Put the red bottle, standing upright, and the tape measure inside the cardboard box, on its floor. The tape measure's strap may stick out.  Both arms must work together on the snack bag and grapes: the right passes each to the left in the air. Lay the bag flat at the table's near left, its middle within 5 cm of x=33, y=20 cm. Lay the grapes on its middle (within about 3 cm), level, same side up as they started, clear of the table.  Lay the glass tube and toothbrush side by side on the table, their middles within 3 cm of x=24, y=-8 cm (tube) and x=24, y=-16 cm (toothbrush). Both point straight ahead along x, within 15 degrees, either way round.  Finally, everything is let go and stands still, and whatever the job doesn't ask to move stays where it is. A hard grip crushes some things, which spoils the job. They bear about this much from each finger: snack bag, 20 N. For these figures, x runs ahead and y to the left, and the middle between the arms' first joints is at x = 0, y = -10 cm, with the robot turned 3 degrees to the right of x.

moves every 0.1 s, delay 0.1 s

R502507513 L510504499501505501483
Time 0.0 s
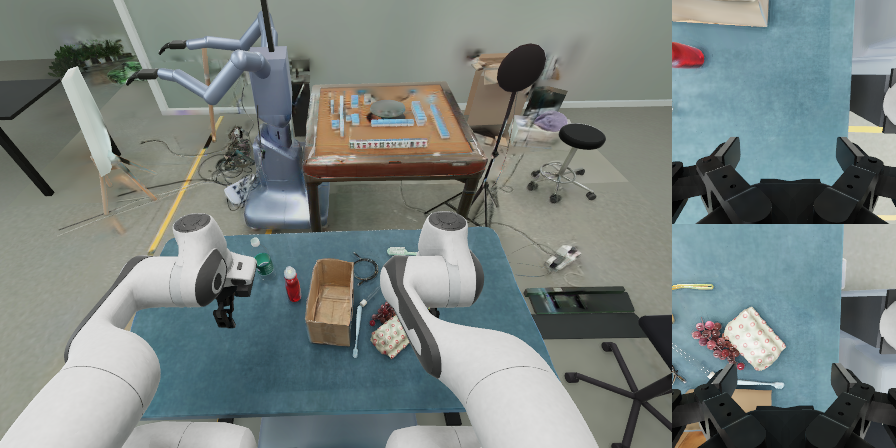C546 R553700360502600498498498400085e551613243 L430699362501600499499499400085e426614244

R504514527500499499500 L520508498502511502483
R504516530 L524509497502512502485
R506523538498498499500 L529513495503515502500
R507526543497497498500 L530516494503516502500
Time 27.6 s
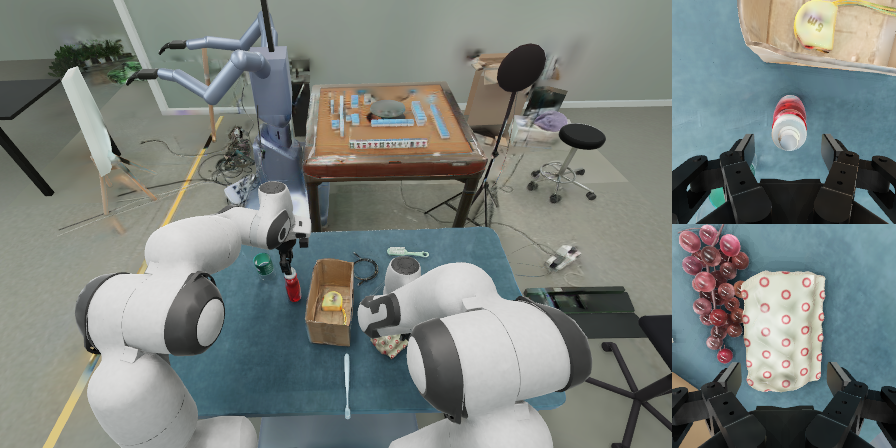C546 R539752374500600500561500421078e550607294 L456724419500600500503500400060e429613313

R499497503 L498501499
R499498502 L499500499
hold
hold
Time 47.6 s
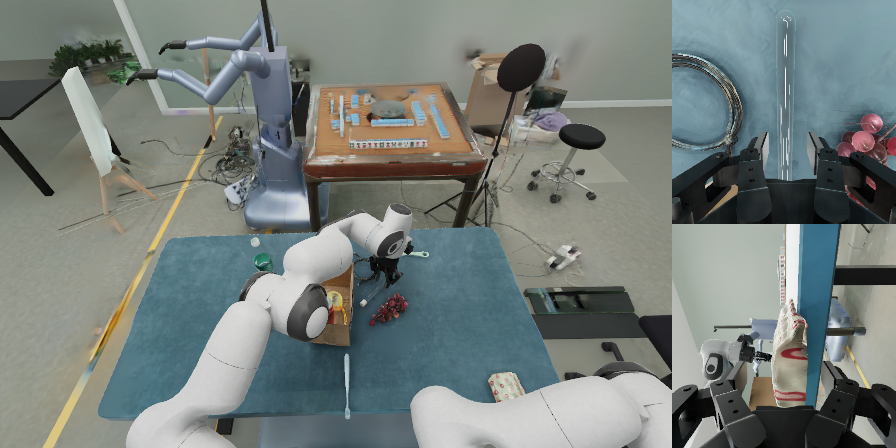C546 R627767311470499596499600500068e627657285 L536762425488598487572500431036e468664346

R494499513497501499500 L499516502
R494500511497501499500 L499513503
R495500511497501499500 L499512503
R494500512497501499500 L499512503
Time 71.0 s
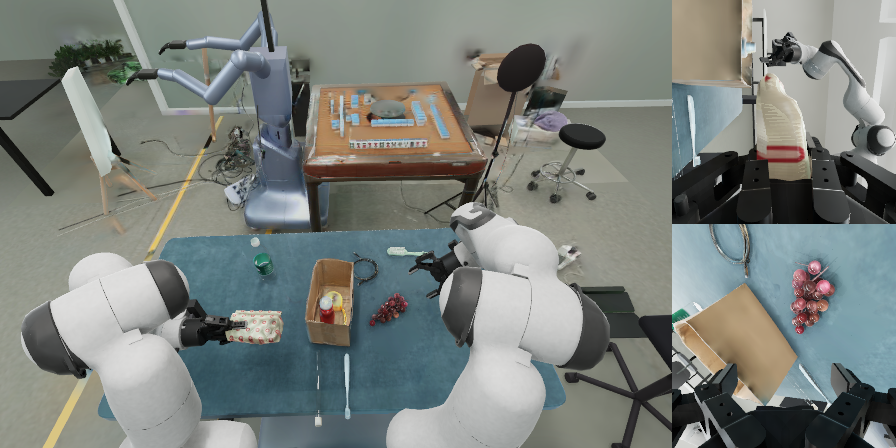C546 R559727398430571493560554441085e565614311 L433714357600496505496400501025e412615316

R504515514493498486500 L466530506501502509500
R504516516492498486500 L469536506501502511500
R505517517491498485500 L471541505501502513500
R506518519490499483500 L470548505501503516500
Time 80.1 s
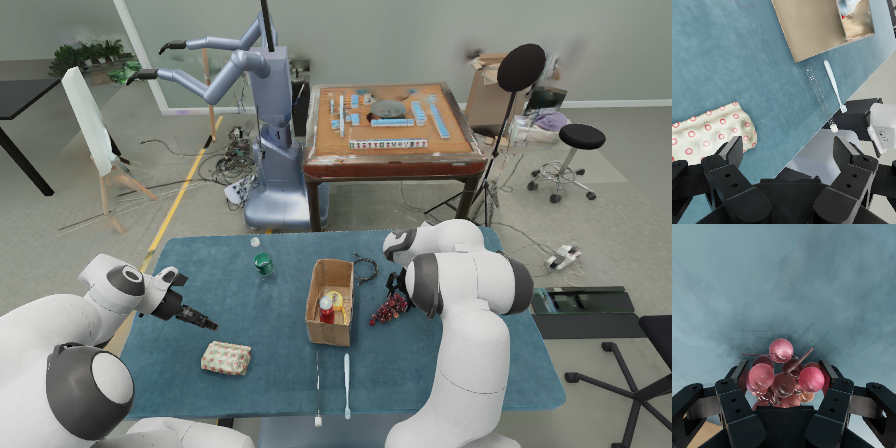C546 R548769405470590470570500429062e558631336 L409717361564576492566440455080e411607271

R497443497500502500490 L534467503512517505500
R496437496501504499490 L534469503512516505500
R495439494500506498490 L532473501511515505500
R496457492500505498490 L522482500507510503500
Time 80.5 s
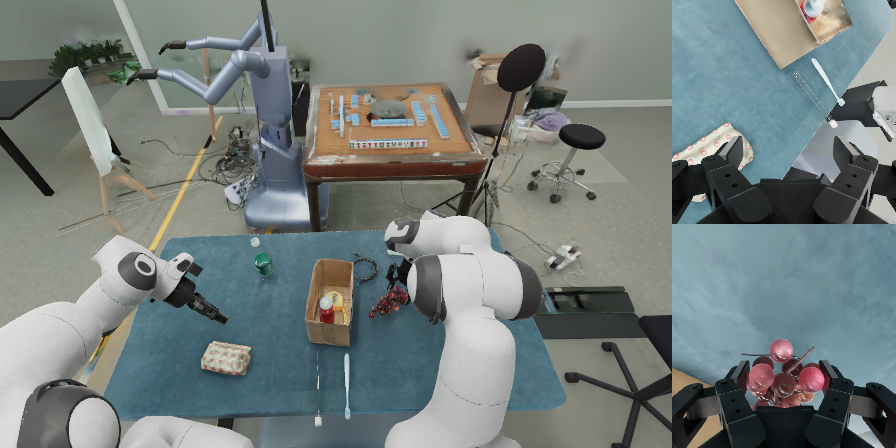C546 R547755406469590470570501429062e558625330 L419707363558581491560450438080e411609262

R493461489499507498490 L523485500507510503500
R491463488499508499490 L525486501507511504500
R488458487499510499490 L529485502509513504500
R489465489500508499490 L524488502507511504500
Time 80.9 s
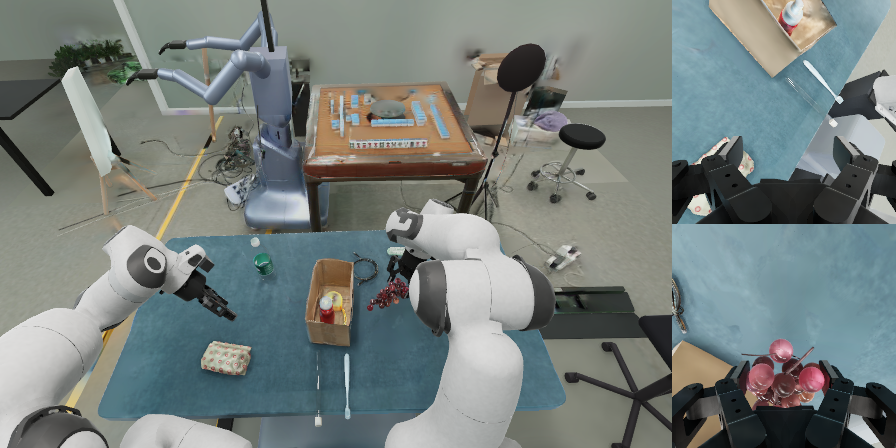C546 R546743405468590472567501426062e557619323 L426702364555583492555457428080e410611257

R488462489500509499490 L526489502507511504500
R485459488500510499490 L528490502508512504500
R483455487499511499490 L533489503509514504500
R485464489499509499490 L526492502507512503500
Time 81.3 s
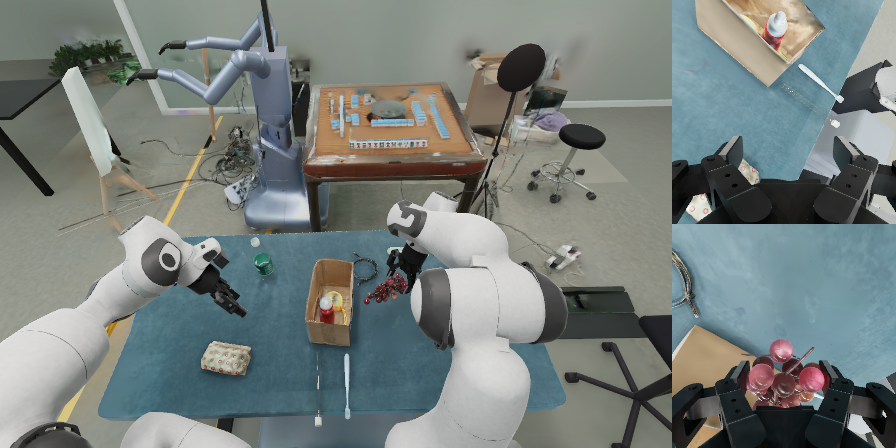C546 R544733403466590474562501422062e556615316 L433698365551586492549463421080e409611255

R482464487500510498490 L529493502508513503500
R478464485500512499490 L531494502508514503500
R474462482499514499490 L536493503510515504500
R478469484499511499490 L529495502507513503500
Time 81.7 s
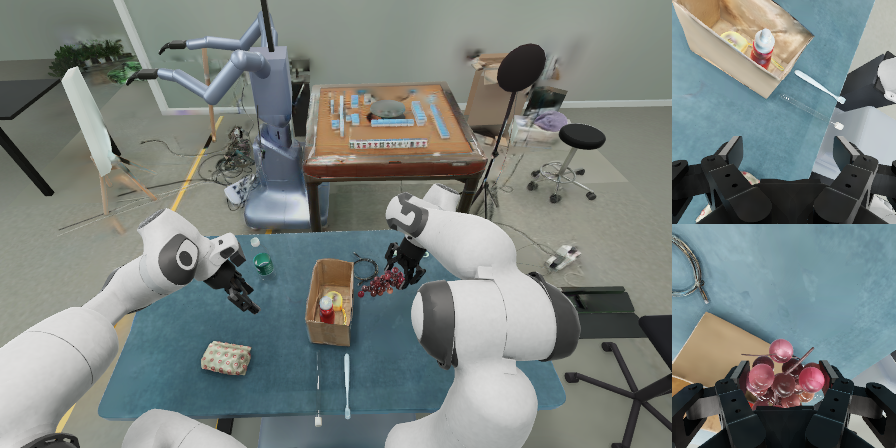C546 R540721400464590477554501416062e554611307 L443695367547588493541472413080e408612254

R474472480500512499490 L532497502508513503500
R469476477500514499490 L534498503508514503500
R463477473500516499490 L540497505509516504500
R471483478500513499490 L532499503507513503500
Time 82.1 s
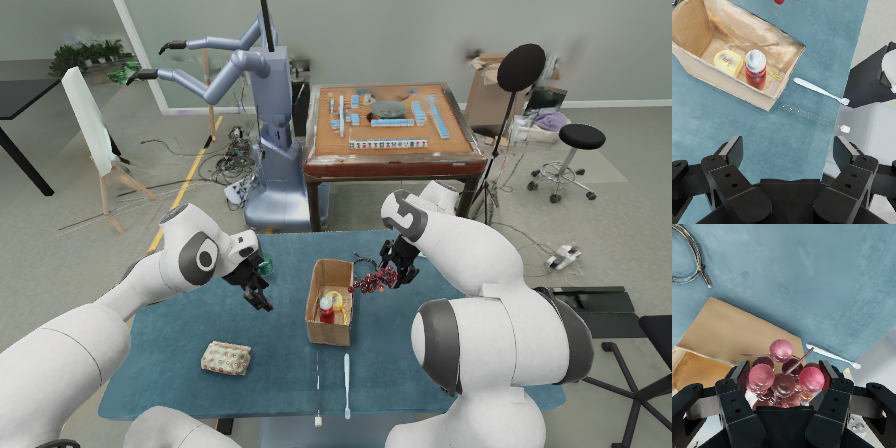C546 R533713395461590480545500411062e552608298 L453693368543590496532480407080e408612255

R469487478501514498490 L534499504507514504500
R467492477502515498490 L535500506507514504500
R462495475502517498490 L541500508508516504500
R469497479502514498490 L533502507506513504500
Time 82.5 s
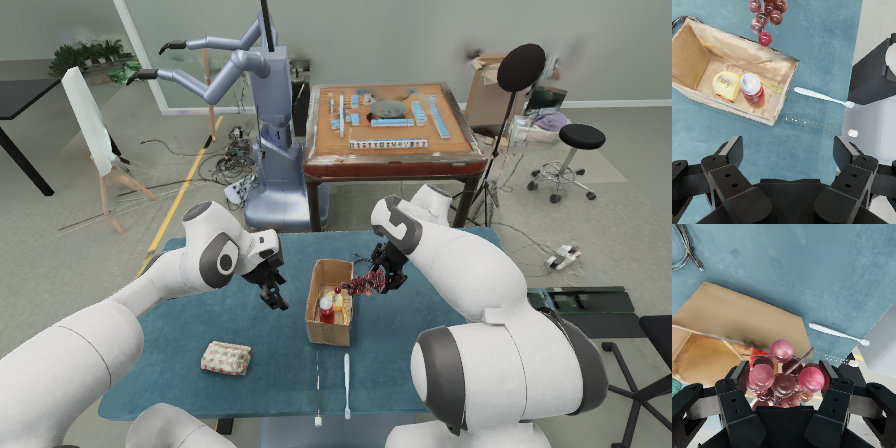C546 R524709388459590484534499406062e550606288 L464691369540592499522489403080e408611256

R468498477502514498490 L533503509505513504500e519490520
R468498477502515499490 L531505511505513505500e522489523
R467498477502516499490 L532505513504513505500
R471498479502514499490 L530505513503512504500
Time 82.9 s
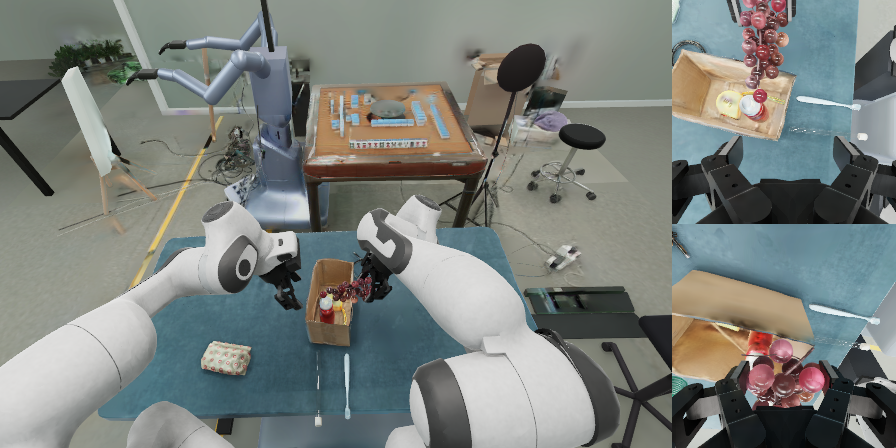C546 R514709382458590488523498403062e548606279 L473690369537593503512498401080e408611257

R475498481502512499490 L522505512501509503500
R479497484502511499490 L514506511499507502500
R482497488502510499490 L508506510499505502500
R485498490502509499490 L506506509498505502500
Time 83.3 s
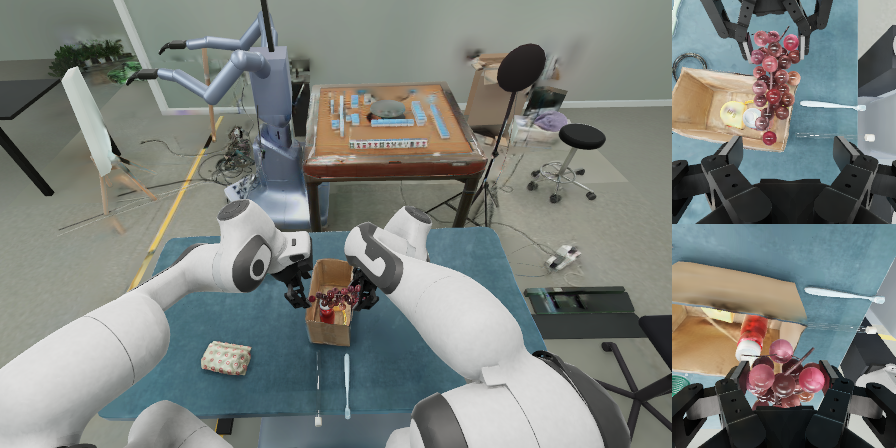C546 R507709376457590492514498401062e547606271 L478690370535594504507501400080e410610259

R487498492503508499490 L505506508498504502500
R488498493503507499490 L505506508498504502500
R489497494502507499490 L505507507498503502500
R488497494502506499490 L504507505497502501500
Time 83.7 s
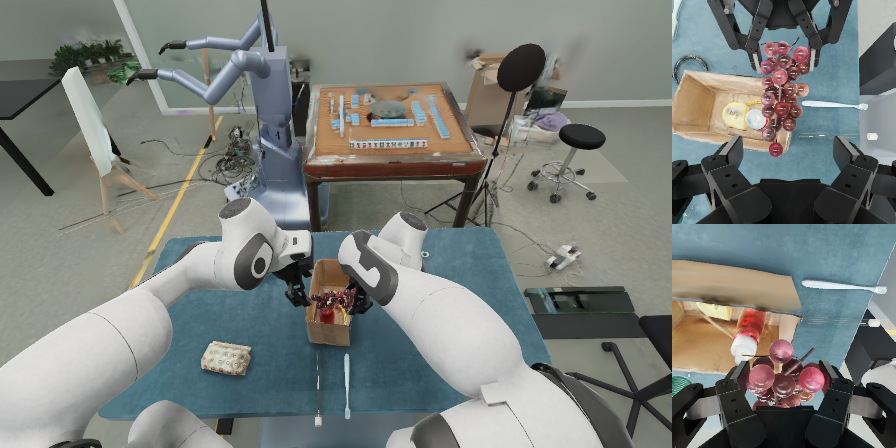C546 R504709373458590494509498400062e546606267 L479690372535594503505502400080e411609261

R488497495502506500490 L502506502
R490497496502505500490 L500503500
R493497497502505500490 L499499498
R496497499502504499490 L499497497
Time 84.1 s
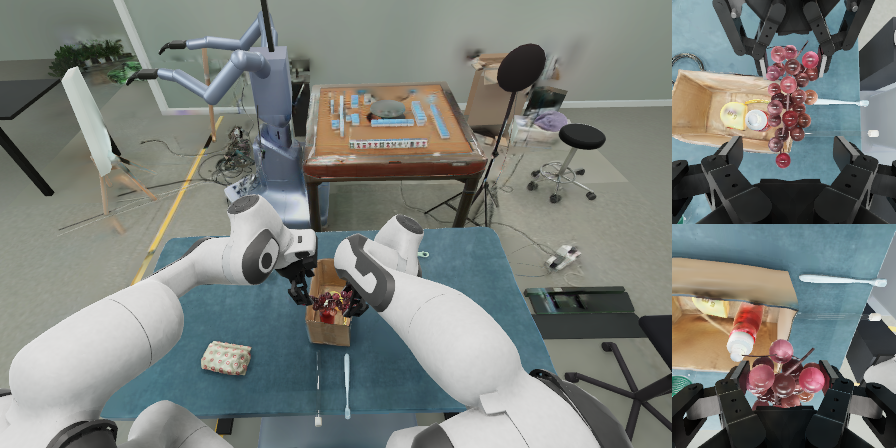C546 R502709372457590495507498400062e546607266 L480692373533595500503500400080e414608265

R496497500502504499490 L499496496
R496497500502504499490 L500497496
R496497500502503499490 L500498496
R497497499502503500490 L500498496
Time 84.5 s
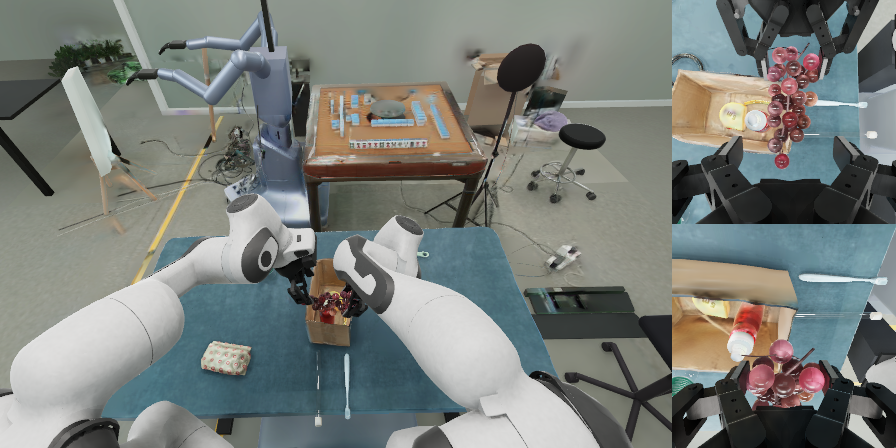C546 R502709372458591496505498400062e546607265 L480692374534594500503499400080e414608265

R498498498 L499498496
L499498497
L499499497
L499501497
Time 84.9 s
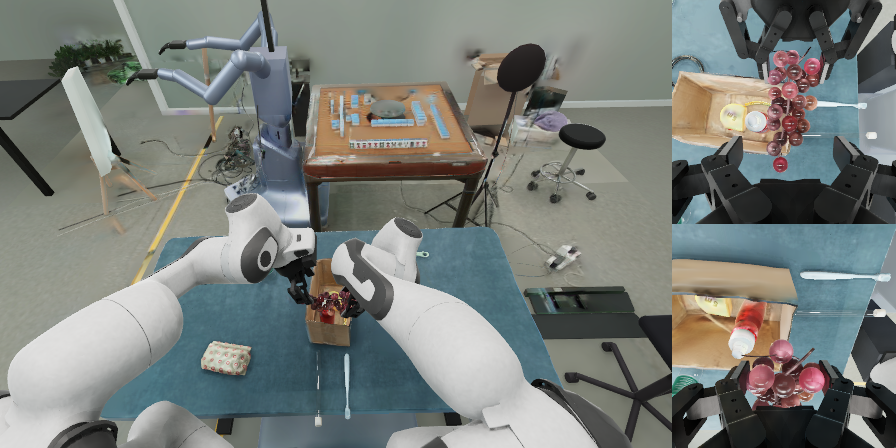C546 R501708371458591499503500400062e546607263 L480691373534594500503499400080e414608264

L499502498
R500500502 L499503498
R500500502 L499503499
R500500502
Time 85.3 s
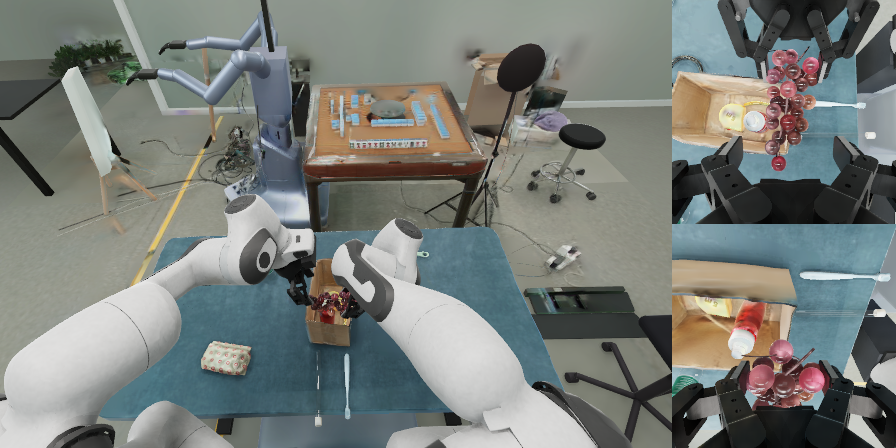C546 R501708371458591499503500400062e546607262 L480691373534594500503499400080e413608264

hold
L500499502
L500499502
L500499502
L500500502
hold
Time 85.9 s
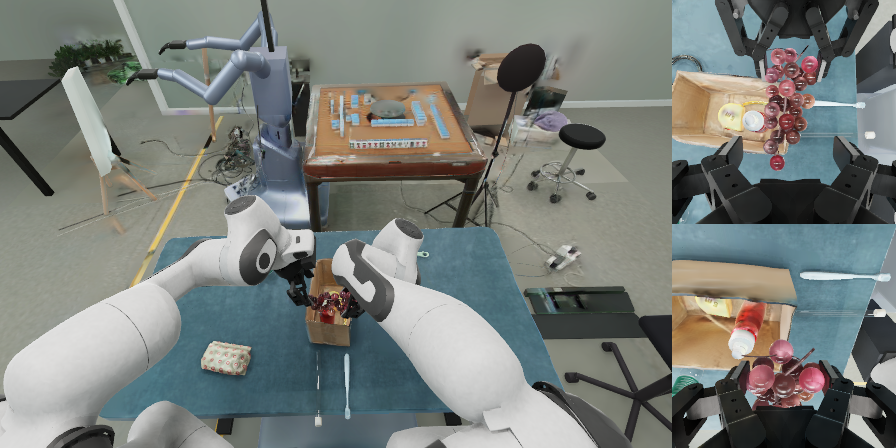C546 R501708371458591499502500400062e546607262 L480691372534594500503499400080e413608263

hold
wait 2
L504514500501501499500
L508525500502503497500
L509526500502503497500
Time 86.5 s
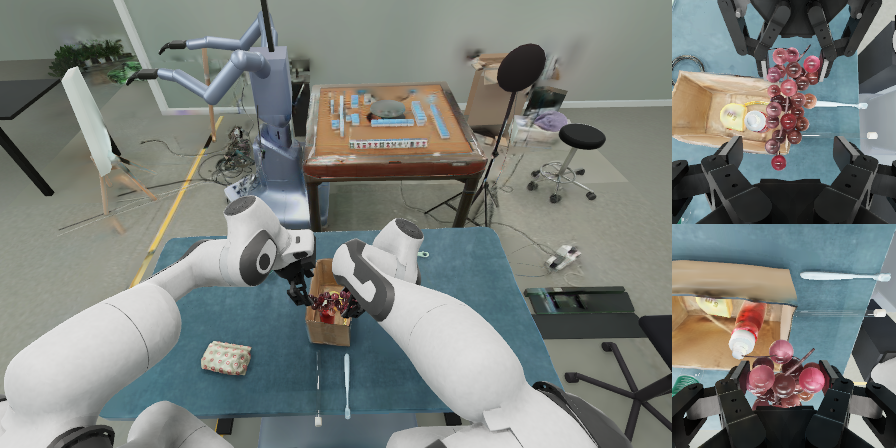C546 R501708371458591499502500400062e546607262 L480692373535594502504500400080e413608263

L512529499501503498500
L513527500500503498500
L514525502500503499500
L513522503500503499500
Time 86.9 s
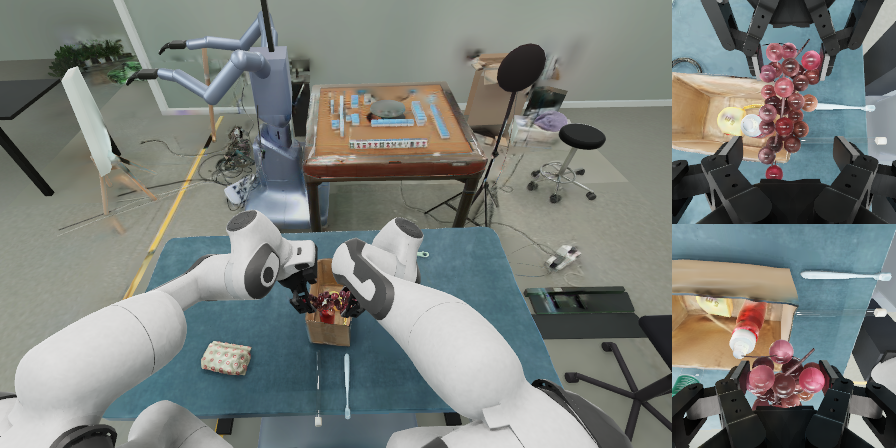C546 R501708372458591499502500400062e546607263 L481699372536593503503503400080e413608264

L512520504
L511517505
L510516505
L510515504
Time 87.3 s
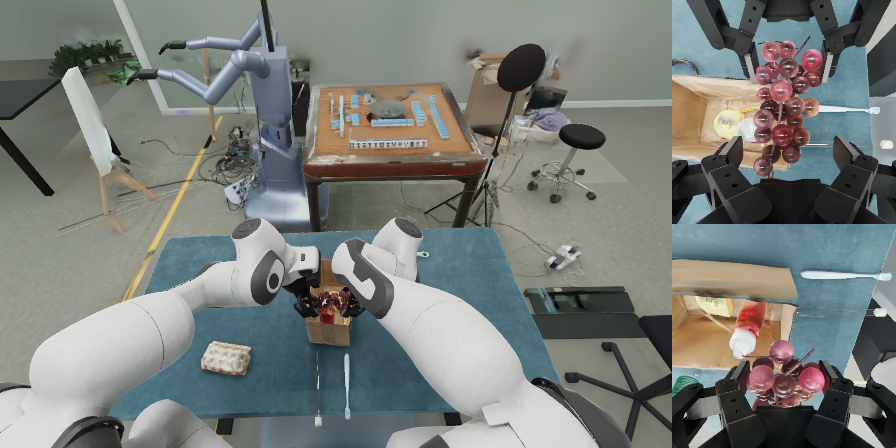C546 R501708372457590499502500400062e546607263 L483704372537593504502503400080e414608266

L510515504
L510515504
L509512504
L508509504
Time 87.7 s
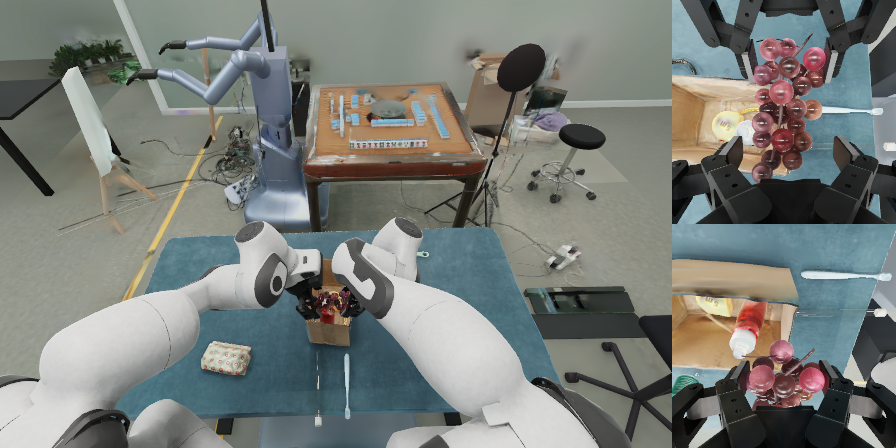C546 R501708372457590499503500400062e546607263 L484707372537593504502503400080e415607268

L507507504
L507505504
L506505504
L504503504
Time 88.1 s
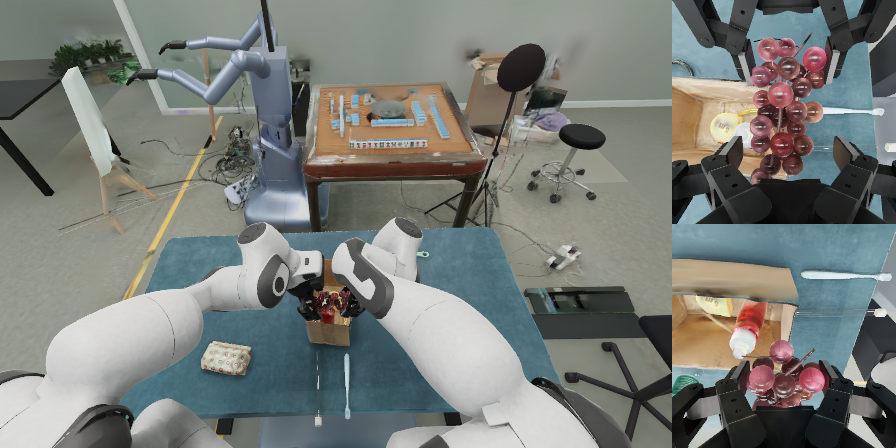C546 R501708372457590499503500400062e546607263 L485708372537593503501503400080e416607269

L503500504
L502498504
L501497502
L500498500
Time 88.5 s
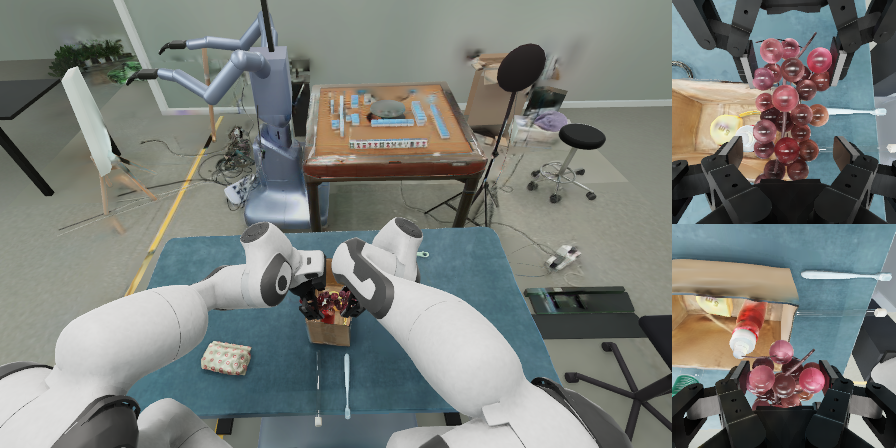C546 R501708372457590499503500400062e546607263 L486709373537593503500503400080e417606271

L499499498
L499500497
L499500497
L499500497
L499500497
L499499498
hold
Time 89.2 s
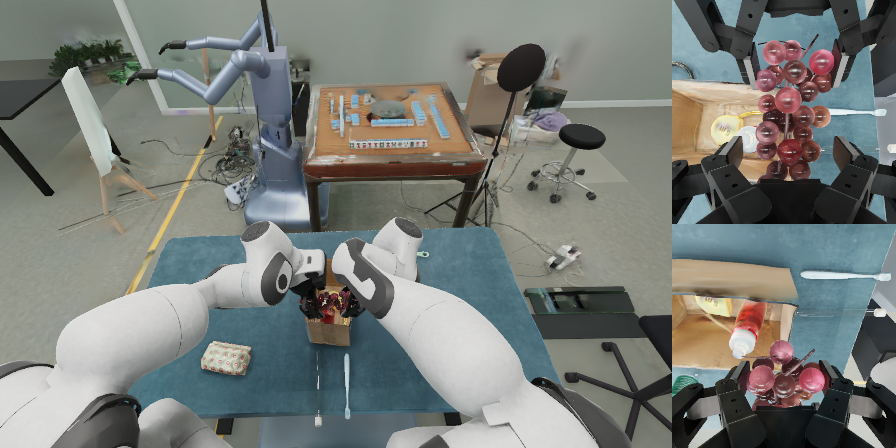C546 R501708372457590498503500400062e546607263 L486709373537593502500503400080e417606272

hold
hold
L499499499500500500460
L499499499500500500460
L499499499500500500460
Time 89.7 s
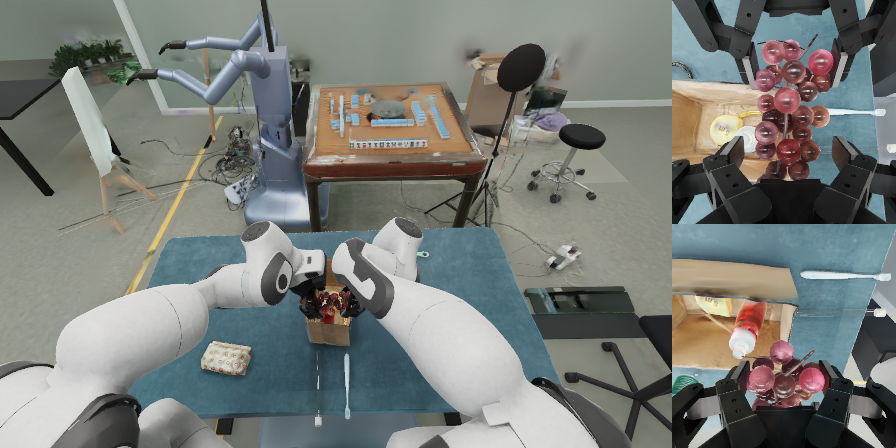C546 R501708372457590498503500400062e546607263 L486709373537593502500502400071e417606272

L499499499500500500460
L500499499500500500460
L500499499500500500460
L500499499500500500460
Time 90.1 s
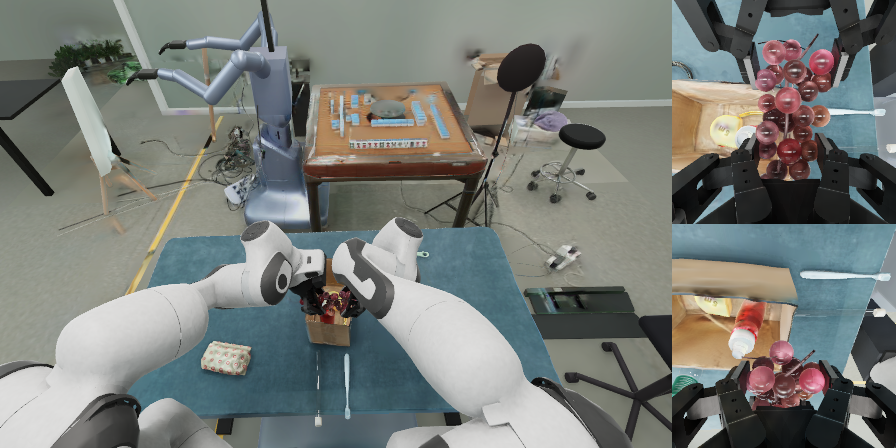C546 R501708371457590498503499400062e546607263 L486709373537593502500502400047e417606272

L500499499500500500460
hold
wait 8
R500501500500500499523
R500500500500500499523
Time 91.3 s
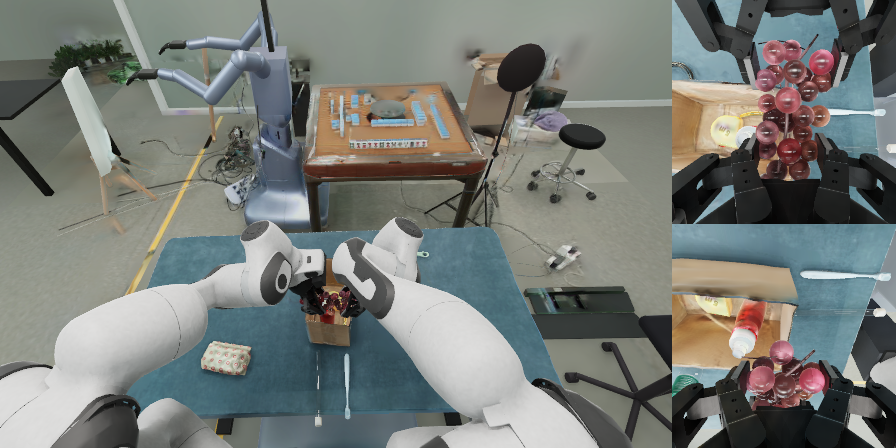C546 R501708372457590498503500400062e546607263 L486709373537593502500502400047e417606272

R500501500500500499523
R500501500500500499519
R507488500500500499507 L500500502
R513474500 L500500503
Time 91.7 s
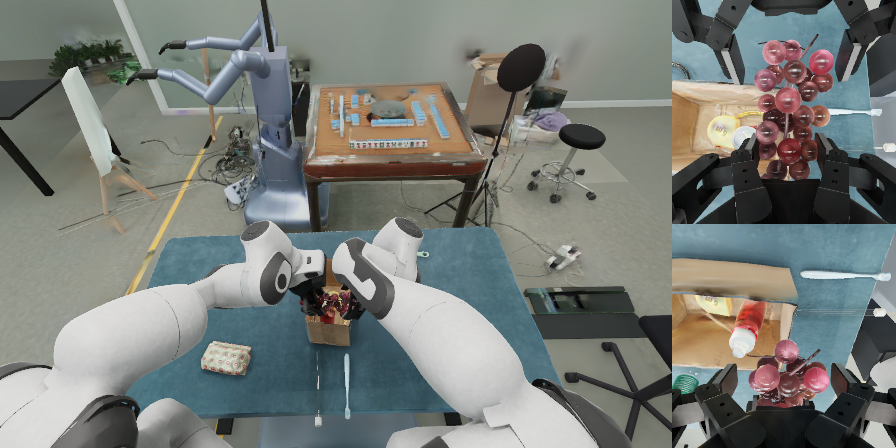C546 R501708372457590499503500400085e546607262 L486709372537593501500501400047e417607271

R516470499 L500500503
R526465498 L486501501
R534465497499501496500 L473501500501501500490
R538466497498501495500 L461502499501502501490
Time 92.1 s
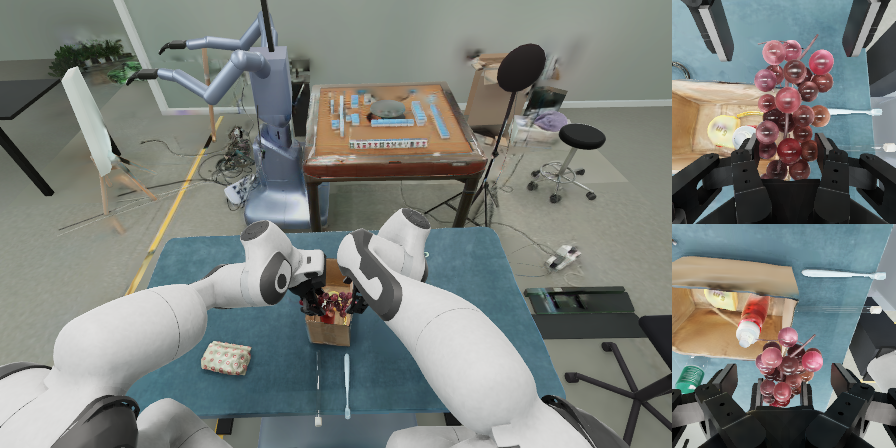C546 R504700372457590499504501400085e546608259 L485709372537593501500501400047e416607271

R543475496498501493500 L451503496500504501490
R547483496498501491500 L445503493500505502490
R549490495498501490500 L443503492500505502490
R539495495498501492500 L456502493501504502490
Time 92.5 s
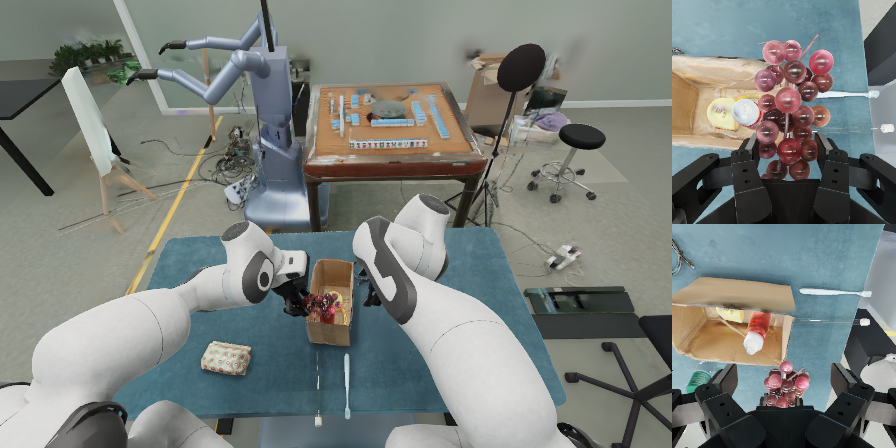C546 R516691372462592500504502400085e546609254 L474709372538593500498501400047e414608267

R540498495498501491500e501501497 L456502493501504502490
R543501494498500490500e501500498 L455503493501505502490
R548502494498500489500 L450504492500505502490
R538501494498500492500 L457504494500504502490
